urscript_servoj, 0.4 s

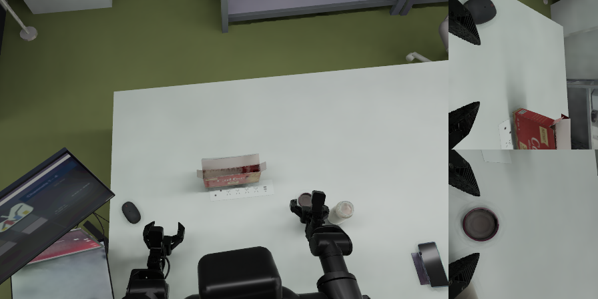R joints 13 -18 1 -92 -34 31 -20, 398 -362 36, 62 -18 -77, -28 -96 0, 95. L joints 31 9 0 -112 3 23 -4, 364 237 108, 79 -9 -60, -13 -99 -3, 95. Camera 70 10 1468, 39 -2 -92, -10 -99 -2
servoj([0.2223, -0.3122, 0.0153, -1.6046, -0.5973, 0.5457, -0.3405]) # right
rq_move(0) # right
servoj([0.5420, 0.1601, 0.0015, -1.9575, 0.0609, 0.3984, -0.0662]) # left
rq_move(0) # left

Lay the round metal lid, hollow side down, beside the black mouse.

servoj([0.1307, -0.3149, 0.0740, -1.4261, -0.5830, 0.4577, -0.3098]) # right
